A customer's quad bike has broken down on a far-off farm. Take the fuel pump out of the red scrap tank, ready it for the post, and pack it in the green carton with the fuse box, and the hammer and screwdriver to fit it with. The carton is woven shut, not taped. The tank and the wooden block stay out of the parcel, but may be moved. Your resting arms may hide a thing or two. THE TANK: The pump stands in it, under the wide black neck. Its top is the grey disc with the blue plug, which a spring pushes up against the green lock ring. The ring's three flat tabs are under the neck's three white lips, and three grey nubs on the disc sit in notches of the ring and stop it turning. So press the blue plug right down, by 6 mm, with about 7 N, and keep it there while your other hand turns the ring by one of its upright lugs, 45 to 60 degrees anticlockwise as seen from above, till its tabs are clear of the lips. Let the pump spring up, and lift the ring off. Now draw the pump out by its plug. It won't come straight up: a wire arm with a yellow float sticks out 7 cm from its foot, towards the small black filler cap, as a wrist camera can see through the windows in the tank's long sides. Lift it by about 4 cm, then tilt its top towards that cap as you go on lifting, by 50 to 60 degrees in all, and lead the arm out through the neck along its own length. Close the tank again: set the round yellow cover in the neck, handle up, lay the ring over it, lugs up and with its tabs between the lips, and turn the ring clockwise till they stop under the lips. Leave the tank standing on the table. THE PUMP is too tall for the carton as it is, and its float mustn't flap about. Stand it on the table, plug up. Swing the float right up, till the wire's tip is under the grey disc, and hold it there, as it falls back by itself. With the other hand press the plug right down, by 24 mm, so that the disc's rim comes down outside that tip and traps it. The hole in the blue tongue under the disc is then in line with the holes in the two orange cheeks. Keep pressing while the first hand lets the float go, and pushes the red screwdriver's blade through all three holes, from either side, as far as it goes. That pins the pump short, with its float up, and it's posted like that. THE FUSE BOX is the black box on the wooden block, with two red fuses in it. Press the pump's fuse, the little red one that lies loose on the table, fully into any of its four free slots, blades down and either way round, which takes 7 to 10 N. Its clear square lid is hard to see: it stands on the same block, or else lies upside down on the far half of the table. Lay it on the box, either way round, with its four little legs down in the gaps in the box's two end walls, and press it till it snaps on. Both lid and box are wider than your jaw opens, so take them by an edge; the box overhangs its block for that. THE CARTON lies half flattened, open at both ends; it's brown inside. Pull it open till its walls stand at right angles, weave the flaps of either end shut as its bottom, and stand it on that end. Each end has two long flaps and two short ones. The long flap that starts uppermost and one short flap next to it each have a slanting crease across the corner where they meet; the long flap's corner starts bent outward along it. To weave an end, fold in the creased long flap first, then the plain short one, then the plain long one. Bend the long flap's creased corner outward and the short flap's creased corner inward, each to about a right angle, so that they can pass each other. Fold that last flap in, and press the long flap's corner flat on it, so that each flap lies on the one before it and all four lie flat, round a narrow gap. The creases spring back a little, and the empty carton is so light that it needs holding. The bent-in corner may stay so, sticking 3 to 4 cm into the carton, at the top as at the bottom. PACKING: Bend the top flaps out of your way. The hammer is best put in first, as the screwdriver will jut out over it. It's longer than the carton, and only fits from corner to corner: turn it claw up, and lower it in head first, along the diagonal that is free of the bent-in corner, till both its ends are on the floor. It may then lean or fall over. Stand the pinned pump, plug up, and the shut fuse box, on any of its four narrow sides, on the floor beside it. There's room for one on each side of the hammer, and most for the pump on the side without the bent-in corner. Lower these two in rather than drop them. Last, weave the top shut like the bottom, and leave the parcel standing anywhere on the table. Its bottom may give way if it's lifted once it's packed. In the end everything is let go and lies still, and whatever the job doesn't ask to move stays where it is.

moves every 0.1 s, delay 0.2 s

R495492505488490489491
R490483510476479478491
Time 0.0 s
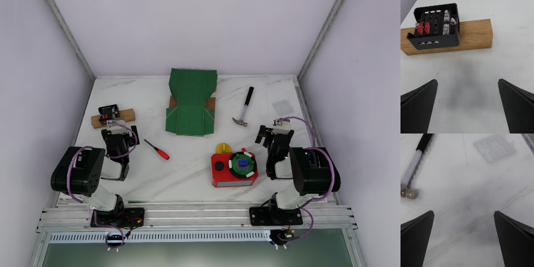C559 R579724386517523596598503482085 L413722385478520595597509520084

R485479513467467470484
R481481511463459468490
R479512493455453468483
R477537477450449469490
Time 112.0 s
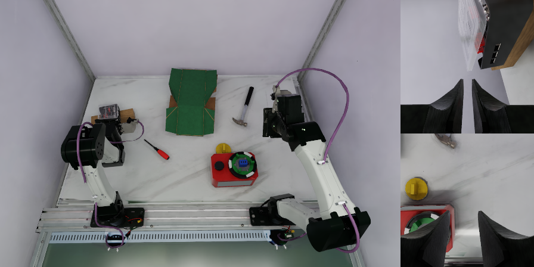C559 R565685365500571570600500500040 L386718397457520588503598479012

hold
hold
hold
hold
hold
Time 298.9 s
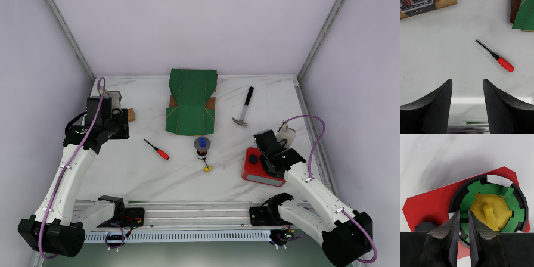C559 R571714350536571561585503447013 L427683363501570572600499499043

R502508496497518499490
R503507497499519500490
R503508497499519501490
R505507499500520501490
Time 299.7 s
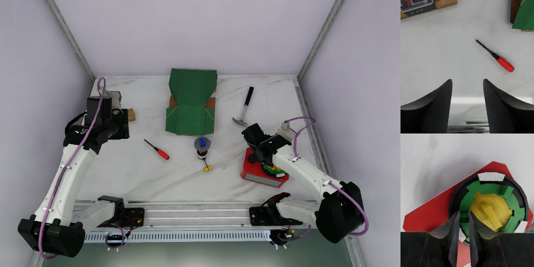C559 R571714351554571545565499424013 L427683363501570572600499499043

R507505501501521500490
R507505502502521501490
R507505502502521501490
R507504502502520501490
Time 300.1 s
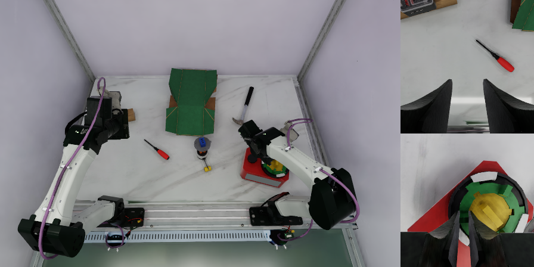C559 R573714351561571536552499415013 L427683363501570572600499499043

R507504502502521500490
R507504502503520500490
R507504502503520500490
R505504502503515500490
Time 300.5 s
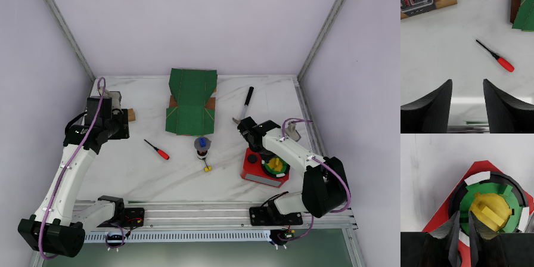C559 R574714352567571523534499406013 L427683363501570572600499499043

R503504503503510501490
R501504503503506501490
R501505503503504501490
R500505503502503501490
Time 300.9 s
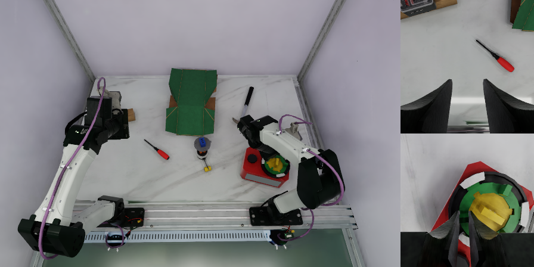C559 R575714352570570516522500402014 L427683363501570572600499499043

R500505503502503501490
R500505503502503501490
R500505503502503501490
R501503502501502500490 L527506501494512503500
R501502501 L554512502488523506500
R502501500500501500490 L577516503484533509500
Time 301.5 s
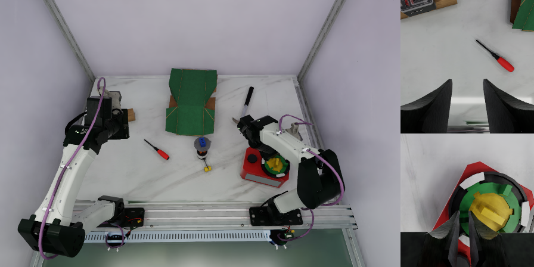C559 R575714352570570516521501402014 L427684363501570572600499499043

R502499499499500499490 L581516503483536512500
R502499499499500499507 L576518501483536513500
R502499499 L574514499484538513500
R503499499499500499514 L576513498485539512500
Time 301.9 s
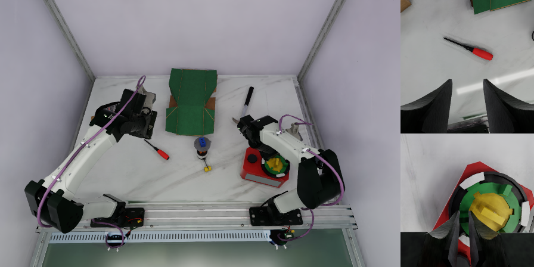C559 R575714352570570516521501402014 L452690366517581556594504466043

R503499499499500499505 L577516497484541512500
R503499499499500499512 L577518494483541512500
R505498500499499497505 L575518493483542512500
R504489500500499496507 L569517491483540512500
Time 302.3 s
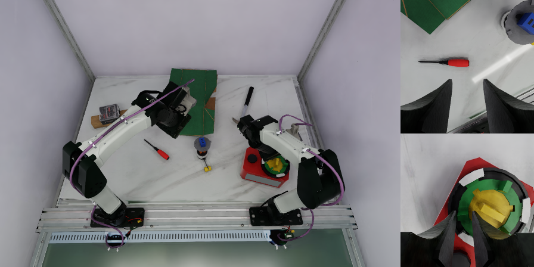C559 R574715352568572515520501402022 L478695368525590536574507433043

R502480502501499496500 L564516488483540513500
R500472502501498496500 L536511485487528511500
R500468501500498495500 L509506482489518509500
R500468498499498494500 L485502479491509508500
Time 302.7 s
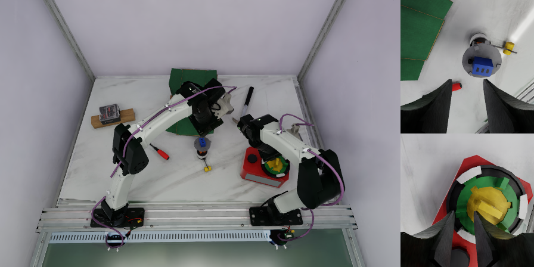C559 R574713351567573513518502402028 L505700371527595517543504410043

R501468496498498494500 L485493486494505504500
R504477496498498494500 L490493492496503501500
R506485496498498494500 L492493493497502500500
R508492496498498494500 L493493494497502500500
